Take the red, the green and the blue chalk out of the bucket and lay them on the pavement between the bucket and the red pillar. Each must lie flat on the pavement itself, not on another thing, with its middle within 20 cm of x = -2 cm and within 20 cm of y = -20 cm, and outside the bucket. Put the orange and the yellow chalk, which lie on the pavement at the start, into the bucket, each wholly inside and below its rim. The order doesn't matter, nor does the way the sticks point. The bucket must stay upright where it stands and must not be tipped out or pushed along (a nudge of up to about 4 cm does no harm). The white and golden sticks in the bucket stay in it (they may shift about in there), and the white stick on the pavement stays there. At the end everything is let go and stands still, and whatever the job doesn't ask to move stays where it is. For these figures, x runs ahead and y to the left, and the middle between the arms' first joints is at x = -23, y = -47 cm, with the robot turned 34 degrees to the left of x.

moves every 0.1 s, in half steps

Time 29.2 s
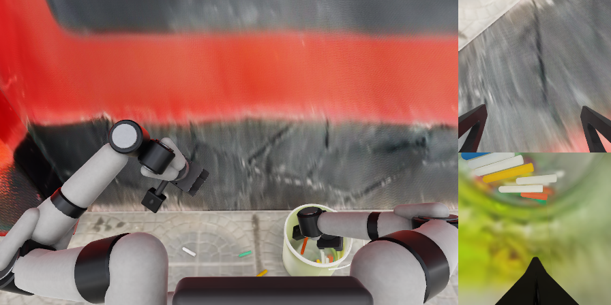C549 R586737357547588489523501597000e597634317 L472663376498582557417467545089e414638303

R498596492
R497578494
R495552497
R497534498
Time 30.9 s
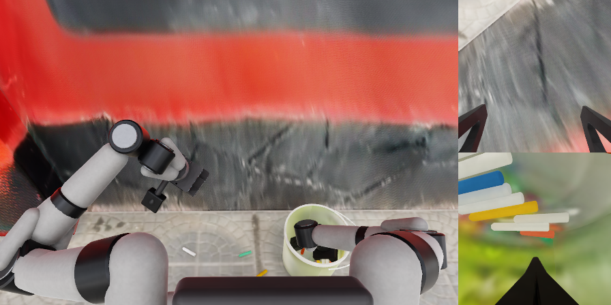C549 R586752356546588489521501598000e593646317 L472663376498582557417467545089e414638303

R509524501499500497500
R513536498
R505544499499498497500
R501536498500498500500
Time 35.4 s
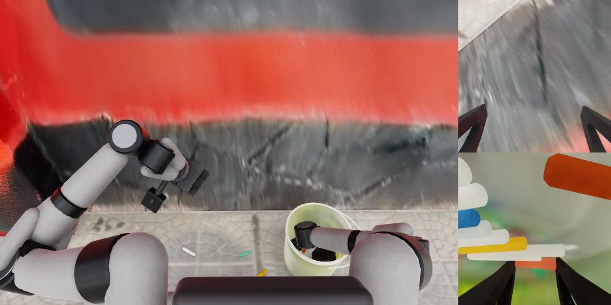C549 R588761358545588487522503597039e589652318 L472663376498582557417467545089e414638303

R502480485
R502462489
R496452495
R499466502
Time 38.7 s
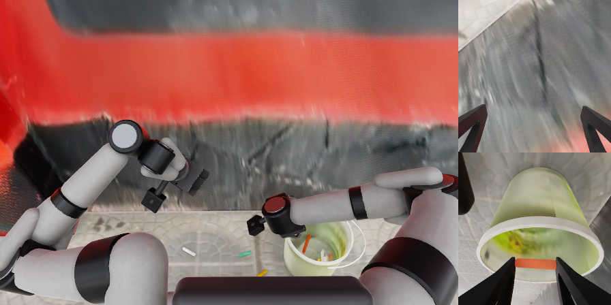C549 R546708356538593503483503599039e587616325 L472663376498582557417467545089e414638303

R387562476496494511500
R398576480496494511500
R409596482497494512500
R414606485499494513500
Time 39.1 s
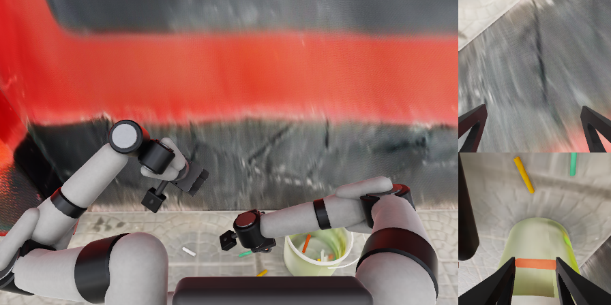C549 R528724352531595501480505598039e575633330 L472663376498582557417467545089e414638303

R418612485497496512500
R417614484497494512500
R417606484499492513500
R421602482497494512500
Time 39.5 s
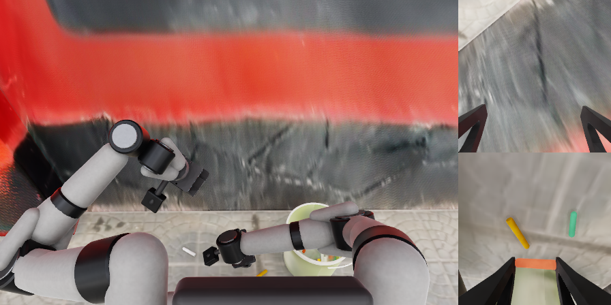C549 R514746350525597501478505597039e565652328 L472663376498582557417467545089e414638303

R436586486498496511500
R448574490499496509500
R466554494499496506500
R479538497
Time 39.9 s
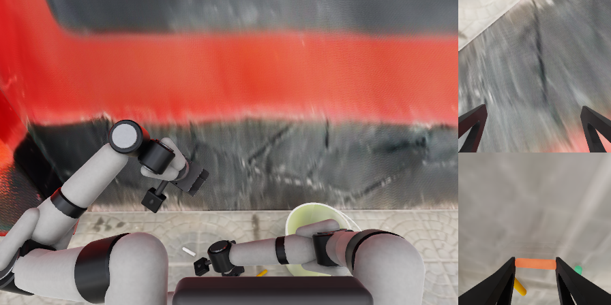C549 R507759348521598499476506597039e559661324 L472663376498582557417467545089e414638303

R486522501
R489514503
R489506503502498504519
R491502504503498502519
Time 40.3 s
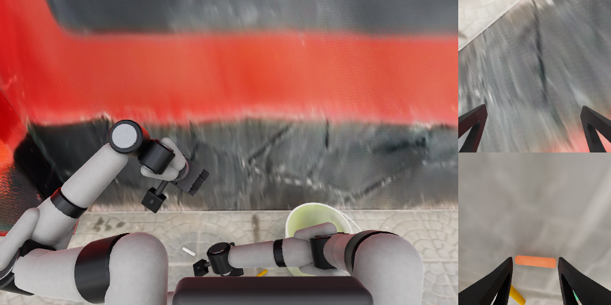C549 R506762348521598499476506597050e557663323 L472663376498582557417467545089e414638303

R493500505502498501513
R492500502
R494500503
R494500503
R494502503
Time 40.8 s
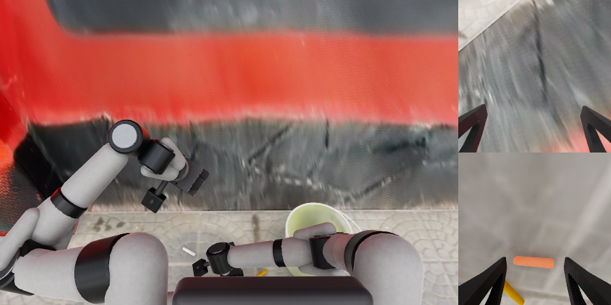C549 R506762348521598500476505597056e557663323 L472663376498582557417467545089e414638303

R496502502
R495500501
R495500501
R495500501
R496500502
R496500502
R496502502
R494500503
R494500503
R495500501
R495500501
R495500501
R496500502
R496500502e487480514
R496502502e473458526
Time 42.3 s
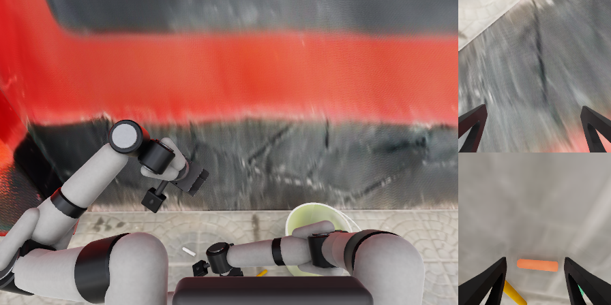C549 R506762347521598499476506597056e555661325 L472663376498582557417467545089e414638303

R495496509e461446531
R492494514e456444528
R492494514e452444523
R490494513e449446516
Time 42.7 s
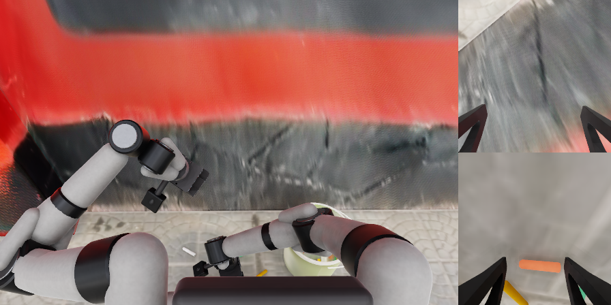C549 R506763346521598498476507597056e547651330 L472663376498582557417467545089e414638303

R490494513e455456511
R491494511
R491494511
R493498505
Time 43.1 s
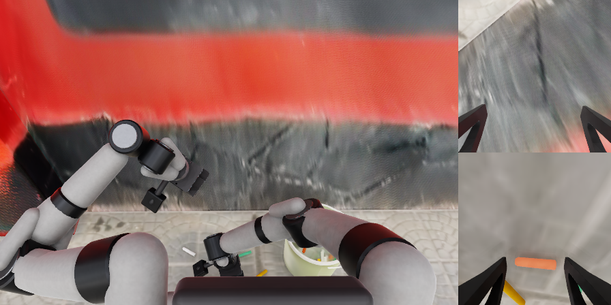C549 R506762347521598500475506597056e542646331 L472663376498582557417467545089e414638303

R494500503
R494500503
R495500501
R495500501
R495500501
R495500501
R495500501
R495500501
R495500501
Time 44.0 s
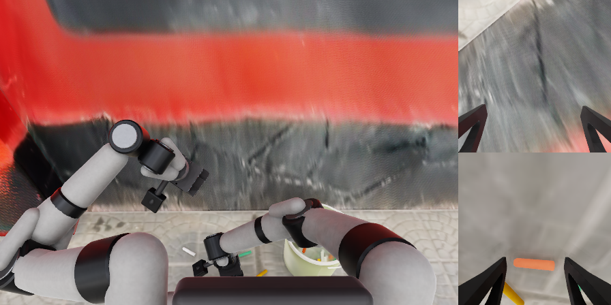C549 R506762348521598500475505597056e542646331 L472663376498582557417467545089e414638303

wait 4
R500490500
R503482499500502500500
R515458502502508501500
R530440504501516498500
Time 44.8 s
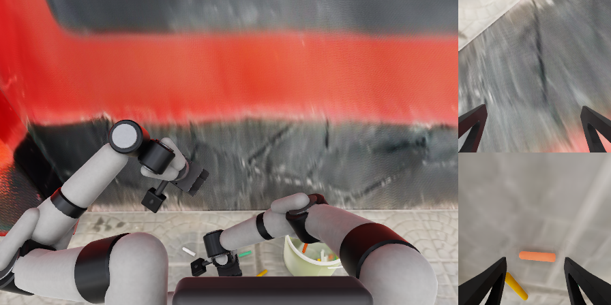C549 R505757347519598499478505597056e545642332 L472663376498582557417467545089e414638303

R553416512503524495500
R565400515503530495500
R578388513503536495500
R587384514504542493500
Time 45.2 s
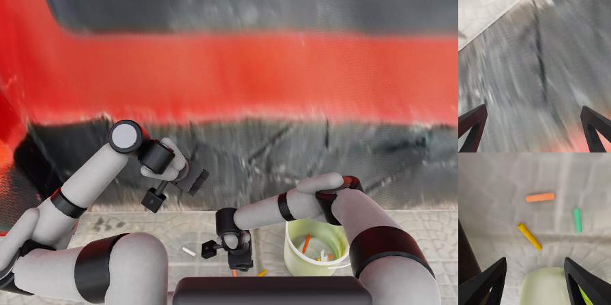C549 R516736348519598495501505600056e559630335 L472663376498582557417467545089e414638303

R590384513504544493500
R589386510503542495500
R594396509501542494500e578418474
R600406507501542494500e563404467
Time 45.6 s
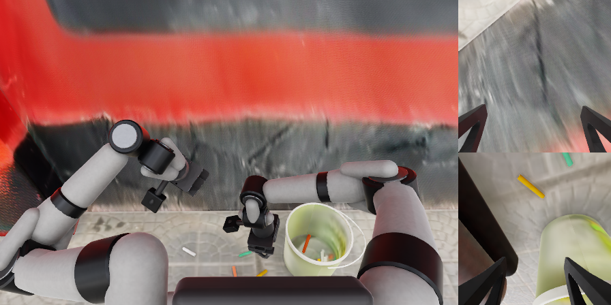C549 R532714348520597489531504595056e576618331 L472663376498582557417467545089e414638303

R606428513505542496460
R614448511502540497460
R629476505500542496468e552442450
R632492503499542497489e545450450
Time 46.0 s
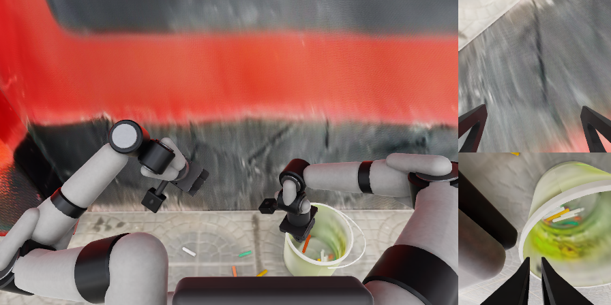C549 R554706350518597484557503582011e587605323 L472663376498582557417467545089e414638303

R624510510500538496500
R611526512502534497500
R580554502501528498500
R557578489498524499500
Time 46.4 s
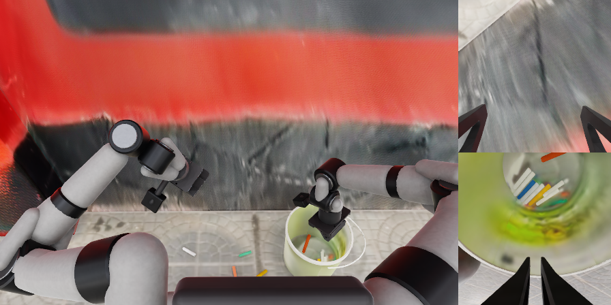C549 R574713353516597483574500567010e593606318 L472663376498582557417467545089e414638303

R528596484497526498500
R503606483496532500500
R479610481496542502500e475578532
R473606482498552503500e468574528
